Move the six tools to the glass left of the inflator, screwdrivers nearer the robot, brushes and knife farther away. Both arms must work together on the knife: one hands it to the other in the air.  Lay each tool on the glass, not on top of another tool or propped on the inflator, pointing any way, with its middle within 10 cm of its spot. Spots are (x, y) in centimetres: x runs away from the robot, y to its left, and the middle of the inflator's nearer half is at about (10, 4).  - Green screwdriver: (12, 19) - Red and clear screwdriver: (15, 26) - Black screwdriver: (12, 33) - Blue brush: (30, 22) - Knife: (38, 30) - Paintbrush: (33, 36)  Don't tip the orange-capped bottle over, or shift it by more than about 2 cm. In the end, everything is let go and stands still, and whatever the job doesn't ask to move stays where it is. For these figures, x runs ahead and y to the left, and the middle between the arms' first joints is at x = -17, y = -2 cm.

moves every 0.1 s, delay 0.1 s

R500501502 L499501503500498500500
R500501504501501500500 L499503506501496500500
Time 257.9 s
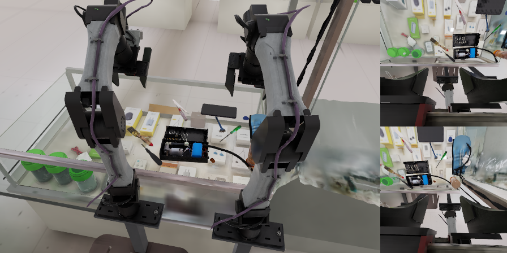C544 R542616405510587548598499480087 L451618423511588546598497483087

R501506514502504500500 L497512514501491499495
R501511522502506501500 L495521522500486498495
R502519533503510501491 L493528527500481497492
R503524539503512501491 L492530531501479497495
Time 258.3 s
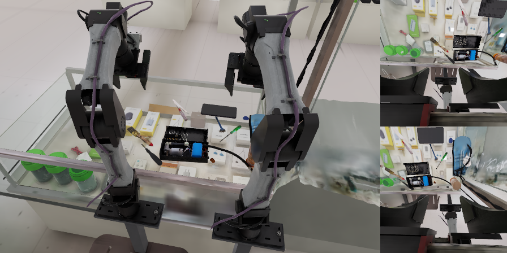C544 R542619409510588547597500478084 L451624426508589545600495492081

R504526541505514500489 L492532531502477497492
R505525541506515500494 L492533531503477498494
R506525540507515499492 L491533530504476498491
R507525541507516499495 L490534529504476498494
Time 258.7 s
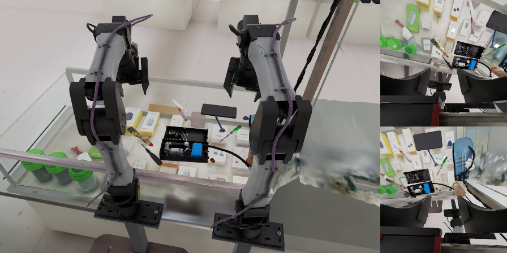C544 R542629419514588546594502467072 L449636432501590543599493512072

R507527540507516499492 L491535528504476498492
R507529539507516500494 L491535526504476498495
R507531537507516500491 L490536523505475498491
R507531536507516499494 L490537521506475498494
